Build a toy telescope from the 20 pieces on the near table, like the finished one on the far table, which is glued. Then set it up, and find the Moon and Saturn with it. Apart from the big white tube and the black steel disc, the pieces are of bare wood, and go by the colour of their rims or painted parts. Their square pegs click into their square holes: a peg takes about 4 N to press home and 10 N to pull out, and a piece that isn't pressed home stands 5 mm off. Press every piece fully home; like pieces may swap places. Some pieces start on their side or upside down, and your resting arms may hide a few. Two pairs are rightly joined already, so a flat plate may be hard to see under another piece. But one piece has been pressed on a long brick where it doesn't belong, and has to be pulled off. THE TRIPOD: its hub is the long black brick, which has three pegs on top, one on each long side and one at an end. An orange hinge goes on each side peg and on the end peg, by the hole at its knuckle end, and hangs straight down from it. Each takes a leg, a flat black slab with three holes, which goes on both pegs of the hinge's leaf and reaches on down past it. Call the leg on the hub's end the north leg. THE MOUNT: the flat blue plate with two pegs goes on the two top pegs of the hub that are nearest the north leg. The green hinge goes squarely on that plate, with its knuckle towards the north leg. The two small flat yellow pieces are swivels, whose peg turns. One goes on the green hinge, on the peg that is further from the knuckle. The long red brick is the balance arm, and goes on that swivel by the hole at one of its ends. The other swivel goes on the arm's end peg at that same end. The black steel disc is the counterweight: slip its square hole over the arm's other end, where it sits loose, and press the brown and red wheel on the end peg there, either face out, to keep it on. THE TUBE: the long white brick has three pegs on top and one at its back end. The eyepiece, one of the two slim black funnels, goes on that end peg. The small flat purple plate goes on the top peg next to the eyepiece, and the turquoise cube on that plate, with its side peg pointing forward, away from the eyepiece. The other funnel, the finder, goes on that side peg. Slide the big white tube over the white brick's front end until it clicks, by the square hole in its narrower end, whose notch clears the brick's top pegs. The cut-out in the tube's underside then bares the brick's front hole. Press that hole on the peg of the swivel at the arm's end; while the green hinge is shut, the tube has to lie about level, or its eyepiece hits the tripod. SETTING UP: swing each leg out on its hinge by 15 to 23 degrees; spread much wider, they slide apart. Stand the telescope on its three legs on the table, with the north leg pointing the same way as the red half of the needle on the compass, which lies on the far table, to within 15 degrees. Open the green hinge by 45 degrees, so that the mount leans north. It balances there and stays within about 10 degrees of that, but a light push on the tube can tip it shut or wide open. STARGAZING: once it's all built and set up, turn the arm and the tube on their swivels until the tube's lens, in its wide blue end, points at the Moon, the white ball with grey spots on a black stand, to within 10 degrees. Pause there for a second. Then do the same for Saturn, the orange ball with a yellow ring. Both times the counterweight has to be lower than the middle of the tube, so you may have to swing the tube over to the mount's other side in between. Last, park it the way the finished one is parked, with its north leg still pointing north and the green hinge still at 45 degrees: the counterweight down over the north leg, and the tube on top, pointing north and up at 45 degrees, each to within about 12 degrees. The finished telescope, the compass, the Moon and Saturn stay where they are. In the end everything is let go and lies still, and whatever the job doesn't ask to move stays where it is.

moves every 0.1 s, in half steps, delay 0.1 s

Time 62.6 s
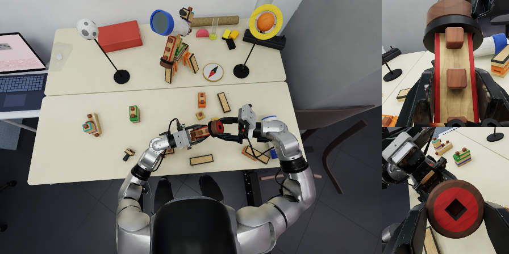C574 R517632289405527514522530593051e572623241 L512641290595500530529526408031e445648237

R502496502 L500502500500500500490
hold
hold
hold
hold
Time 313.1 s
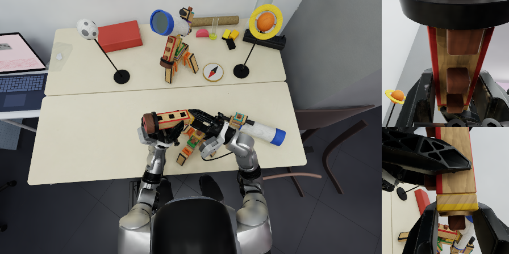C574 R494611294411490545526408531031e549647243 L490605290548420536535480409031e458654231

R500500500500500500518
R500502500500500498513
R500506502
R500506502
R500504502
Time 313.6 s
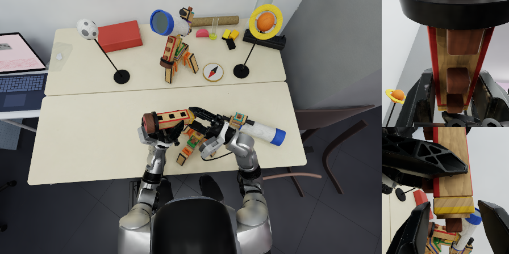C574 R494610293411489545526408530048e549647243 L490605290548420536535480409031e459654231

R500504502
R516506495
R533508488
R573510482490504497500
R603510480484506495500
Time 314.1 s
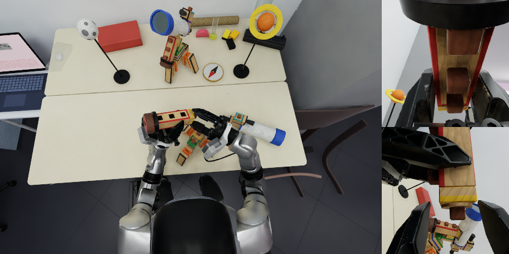C574 R497612293411492546525408531048e552646241 L490605290548420536535480409031e459654231

R629516489468512492532
R638518502459516490532
R644526512449522485519
R645534516443526485500
R639544516437528482500
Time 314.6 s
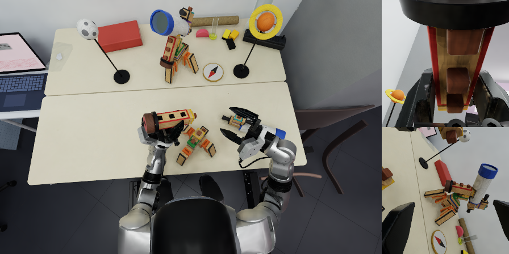C574 R525618292417516554519418554079e565640232 L490605290548420536535480409031e459654231

R635552518435528482500e555426481
R623560515433528482500e549420485
R613564515435530482500
R593570511435530484500
R586574511433530480500
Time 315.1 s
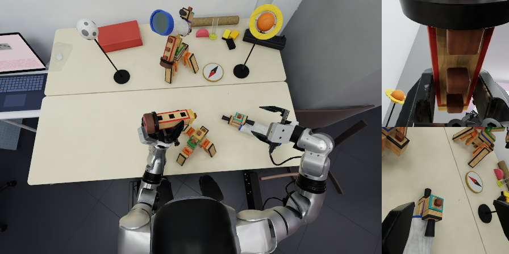C574 R551630295434555551521448583079e575625231 L490605290548420536535480409031e459654231

R574580508435530478500e506436530
R564584506435528476500e500444538
R546584501441526481500
R532582500447524485500
R526580496457522483500
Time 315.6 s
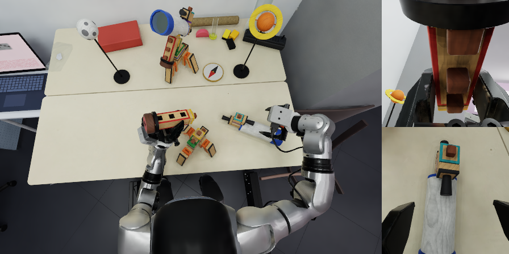C574 R562645298451582530531484594079e575615239 L490605290548420536535480409031e459655231

R516572495465518486500
R512554497479512489500e491496518
R508536500490508493500e497490510
R508516498496506498500
R504506500
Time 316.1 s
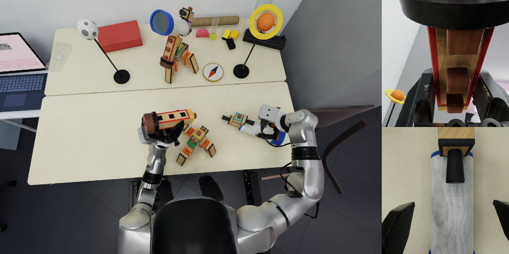C574 R563658297461591516538500593079e572616245 L490605290548420536535480409031e459655231

R506494504
R506492506
R506490506
R506492504
R504492504
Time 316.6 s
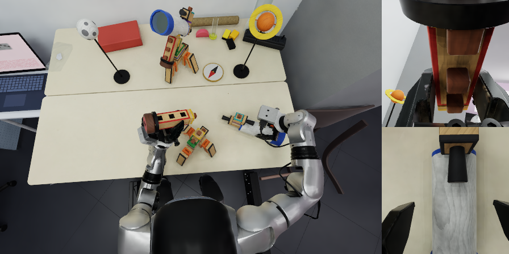C574 R563659297461591515538501592079e572616245 L490605290548420536535480409031e459655231

R502494504
hold
hold
hold
hold
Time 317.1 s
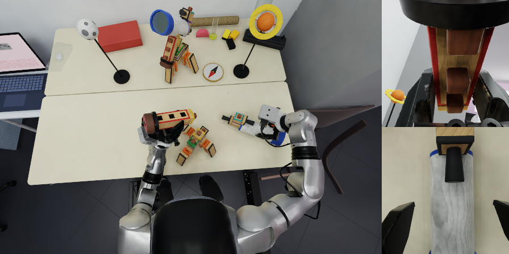C574 R564658298461590517539500592079e572616245 L490605290548420536535480409031e459655231

R494526504
R486552505
R484566505
R488564501496500496500
R494550500
R496542498
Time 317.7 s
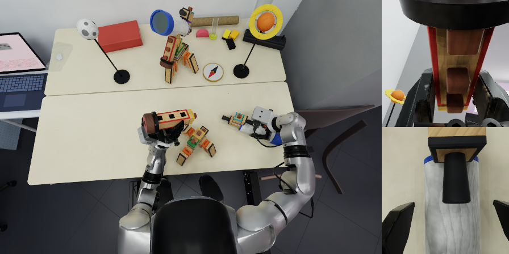C574 R560667299460590518540500592079e570620247 L490605290548420536535480409031e459655231

R498530496
R498524496
R500516494498500498488
R500512494496500498488
R500508494496498498493
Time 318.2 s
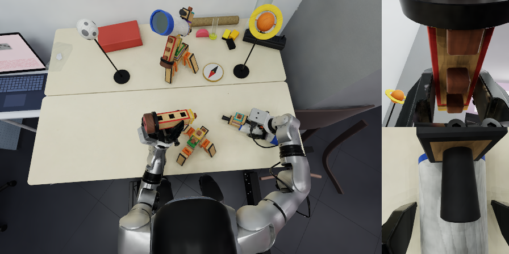C574 R560671300461590518541500591072e569622247 L490605290548420536535480409031e459655231

R498506496
R498506496
R498504498
R498502498500500500480
R498500500500500500480
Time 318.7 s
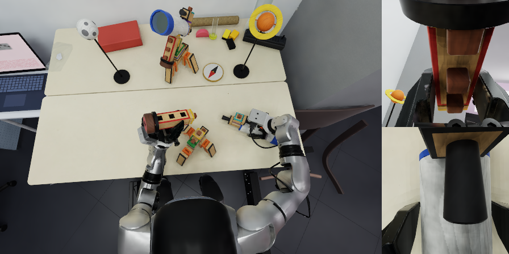C574 R560672299461591517540500592064e569622247 L490605290548420536535480409031e459655231

R500500500500500500488
R502500500500500500489
R502500500500500500489
hold
hold
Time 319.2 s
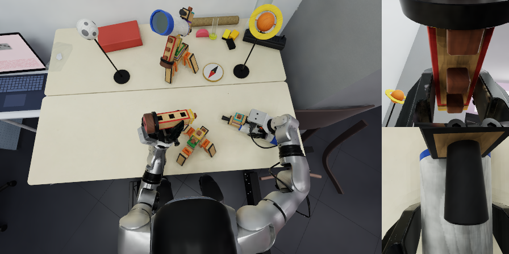C574 R560672299461591517540500592060e569621248 L490605290548420536535480409031e459655231

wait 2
Re506472504
Re507444512
R496504494e503426518
R495512490e491430525
R507510488498506502490e487440523
R522502497502512500490
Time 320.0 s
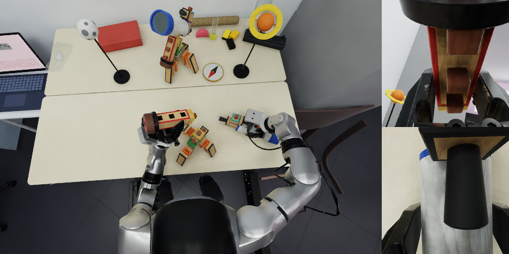C574 R557672299461591513535501594060e568612252 L490605290548420536535480409031e459655231

R526500500504514500490
R522496505504512498490
R520494505502510496490
R520494505502512496490
R522494505502512496490
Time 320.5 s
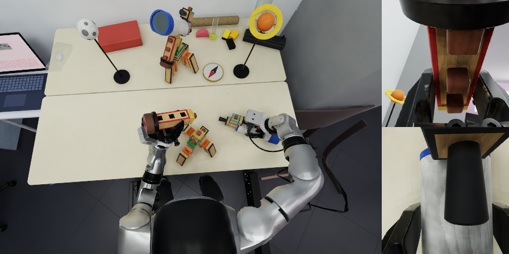C574 R557672299459590515535500594060e567609253 L490605290548420536535480409031e459655231

R522494505502512496490
R522494505504512496490
R520494505504512498490
R522494505502512496490
R522494507502512496490
R522494505502512498490
R522494505502512498490
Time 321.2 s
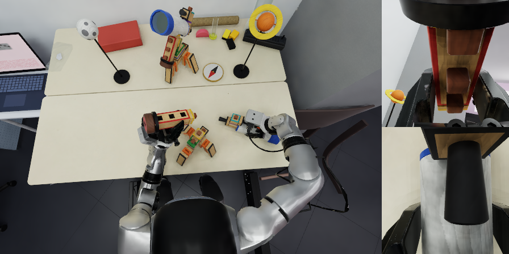C574 R557672299459590515535500594060e567609253 L490605290548420536535480409031e458654232

R520494505502512498490 Le470492506
R520494505504512496490 Le443484517
R520494505504512496490 Le428472526
R522494505502512496490 L496502504e436466530
R522494505502512496490 L496504504e448468525
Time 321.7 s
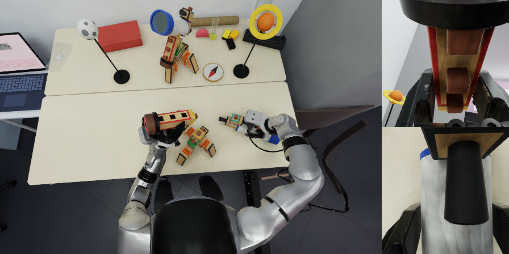C574 R557672299459590515535500594060e568609253 L491604289549420534535482408031e451652234

R522494505502510498490 L494506506
R520494505502510498490 L492504508496496502490
R520494505502510498490 L492502508498496504490
R520494505504512496490 L494500504
R522494505504512496490
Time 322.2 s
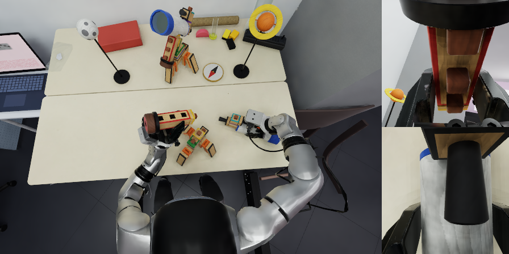C574 R557672299459590515535501594060e567609253 L490605290548420536535480409031e446649236

R522494505502512496490
R522494505502512496490
R522494505502510498490
R520494505502510498490
R520494505502510496490
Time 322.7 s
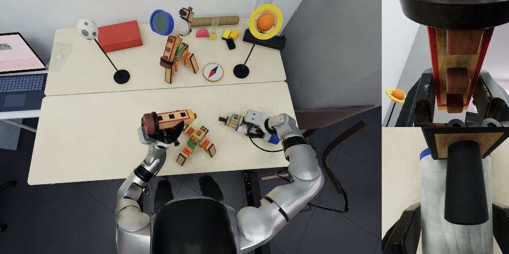C574 R557672299459590515535501594060e567609253 L490605290548420536536480409031e445648237

R520494505504512496490
R522494505504512496490
R522494507502512496490
R522494505502512496490
R522494505502512496490
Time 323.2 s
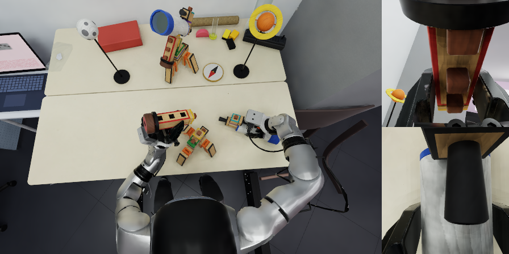C574 R557672299459590515535501594060e568609253 L490605290548420536536480409031e445648237

R520494505502512496490
R522494505504512496490
R522476505504512496490 L502500500
R524458507504512496490
R534434508506512492490 L502500502498498500490
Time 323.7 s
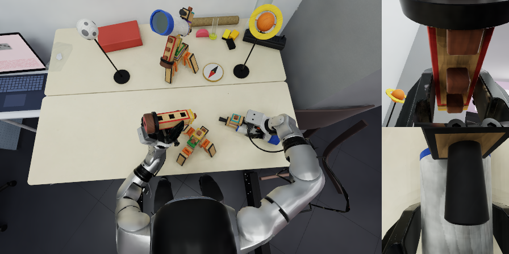C574 R557672298460591513536502593060e568608252 L490605290548420536536480409031e445648237

R539410522515512491490 L502500502496498502490
R538398532521510491490 L504498500
R544422533523510487490 L506500500496500502490
R556446531525512481490 L506502502496498504490
R562456532529514480490 L506502500
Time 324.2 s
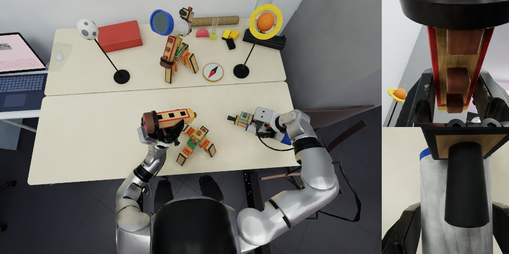C574 R565662297471595513538499593060e570601249 L490604291548421539537478410031e444648237

R564456536531512478490 L506502500496498504490
R562456536531512480490 L506502500496498504490
R560456536531510480490 L506500500494498504490
R562454536533510480490 L504500502494498504490
R562454536533510478490 L504500502496498504490
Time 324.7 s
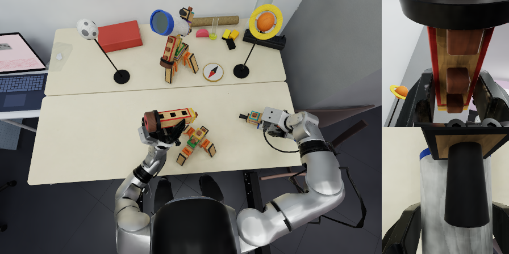C574 R577660299490597523538483591060e571599247 L491604291548423542538476411031e444648237

R558452537535508480490 L504502502496498504490
R556450537535506480490 L506500502494498504490
R554450535533506480490 L506500502494498504490
R554448535533506480490 L506500502494498504490
R554446533535506480490 L504500502494496504490
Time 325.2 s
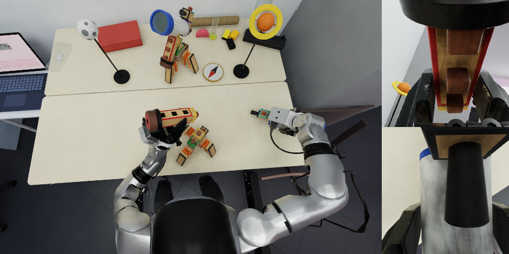C574 R588656302508594534533465588060e572599245 L491604291549426545539473412031e443647237

R552444533535504480490 L504498500496496504490
R550442533535504482490 L506498500496496504490
R546442533535502482490 L506500502494498504490
R546440531535502482490 L506500502494498504490
R544438531535502480490 L504498502494498504490
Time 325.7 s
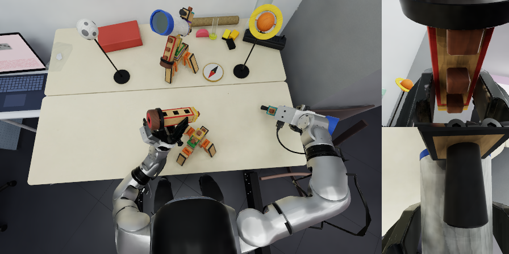C574 R597652306523586546523449583060e572598244 L492604292550429549542470414031e442647236

R542438531535500482490 L504498502494496504490
R542436529535500482490 L506498502496496506490
R539434526535500482490 L506498502496496504490
R537434524535500482490 L506498502496498504490
R535434524535498482490 L504496502494498504490
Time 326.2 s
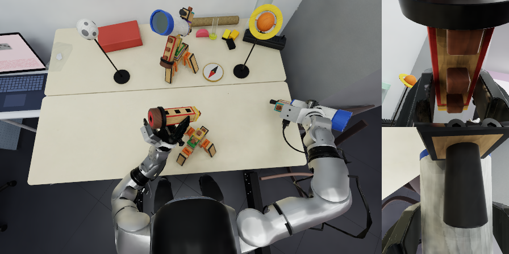C574 R604645310535574558510436576060e572598244 L493604292550432553544467417031e442646237

R533432526535496482490 L504496500494498504490
R529432522533496482490 L504496502494496504490
R529432520533498482490 L504496502496496504490
R525432517533496482490 L506496502496496504490
R523430519535494484490 L506496502496498504490
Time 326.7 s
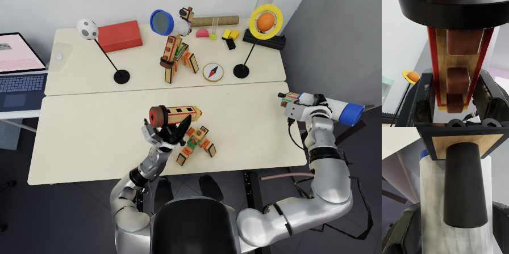C574 R608638315543559569494426567060e573598243 L494603293551436557546464419031e441646237

R519432517533494484490 L506496502496498504490
R517432515533494484490 L504498502496498504490
R517432513533494484490 L502498502494496504490
R515432513533494484490 L502496502494496504490
R511432511533492484490 L504496502494496504490
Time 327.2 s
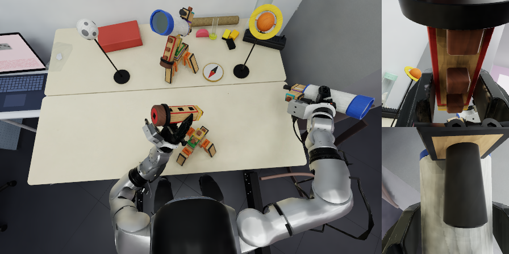C574 R609630319545542579477420555060e573598243 L495603293551439561548462421031e440645238

R507432510533492484490 L504496502496496504490
R504434508531490484490 L504498502496496504490
R506432506531492484490 L504496502496496504490
R502434506531490486490 L504496502496498504490
R500434504531490486490 L504496502496498504490
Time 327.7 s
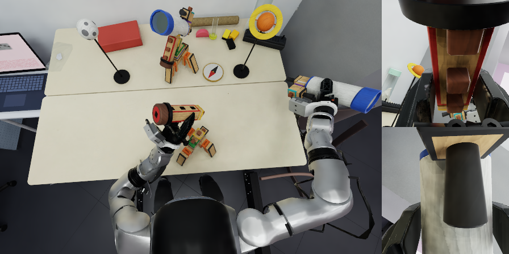C574 R608623322542523588460418541060e573598243 L496602294552443564550459424031e440644238

R498438502529490488490 L502498504494496504490
R498442502527492490490 L502498504494496502490
R502448498525494491490
R504452496522494493490
R504454494520496495490 L500498502496498502490
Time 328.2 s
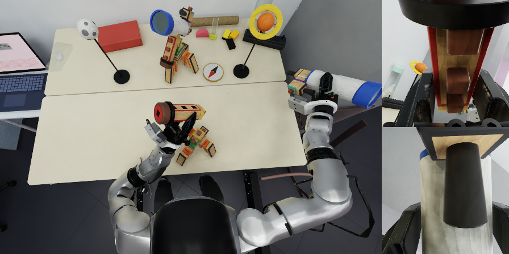C574 R605617324537509593447420529060e573598243 L497602294552446567552458426031e440644239

R502454494520496497490 L500496502
R502454494520496497490 L500496502
R504456494520496499490 L500498504
R510460493518498501490 L498498504
R513466491514500503490
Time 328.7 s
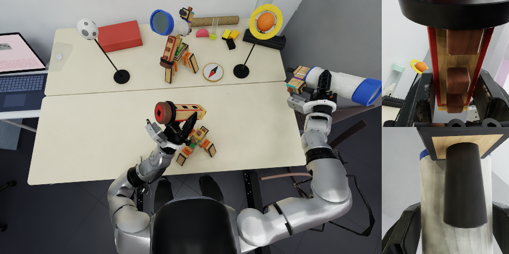C574 R602614325533502594441422522060e573598243 L498601294552448567553458426031e440643240

R517466491514502505490 L498500504
R519468489514502505490 L498500504
R519466489514502507490
R519466489514504507490
R515474491510504507490
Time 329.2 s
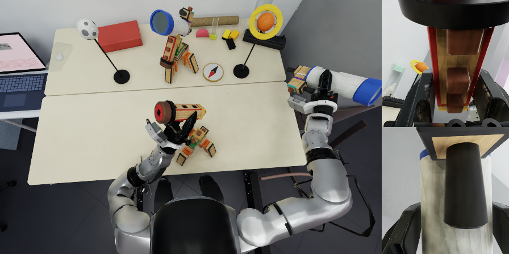C574 R603613325532499595440422520060e573598243 L497601294552448568553458427031e440643240

R510484495506502504490
R506490496
R502494500
R500496500
hold
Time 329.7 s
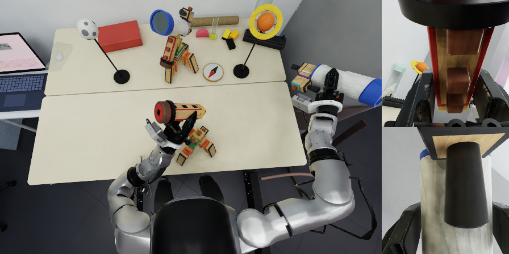C574 R604610324533497594442420518060e573597242 L497601294552448568553458427031e440643240

hold
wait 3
R490490501506496492490 L502500500496498502490
R480478505513492487490 L502500502494498502490
R472474504515488481490 L504498498494498502490
R464478506513484479490 L506496498496500502490
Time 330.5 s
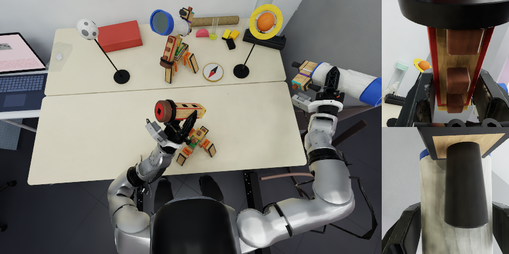C574 R603607324531491595439422512060e573597242 L497601295551450570555456429031e440643241

R460480506513484479490 L506496498496498502490
R460482506513484479490 L506496500494498502490
R458484504515484479490 L506496500494498502490
R458484502515484479490 L506496498494500504490
R456484499515484479490 L506498498494500502490
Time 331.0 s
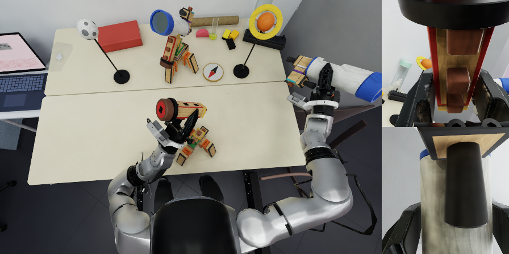C574 R595602325517476596428431496060e572598243 L498601295551454573557455432031e440642242

R454482499515484479490 L504498498494500502490
R452486499513482479490 L504496500494498502490
R450488497513482481490 L504496500494498504490
R450490495513482481490 L504496500494498502490
R448492495515482481490 L504498500496498502490
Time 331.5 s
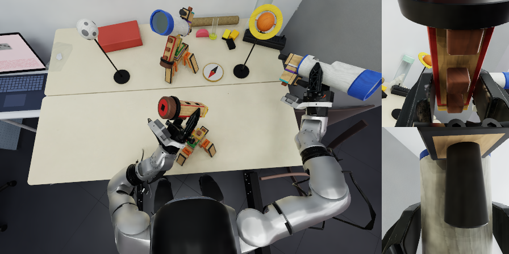C574 R586598325501464593420444479060e572599244 L499600296551459576559452435031e440641244

R446494495515482481490 L504496500496498502490
R446494493515482481490 L506496500494498502490
R446494491515482481490 L506496500494498502490
R447496489513482481490 L506498500494498502490
R445500489513480481490 L504498500494498504490
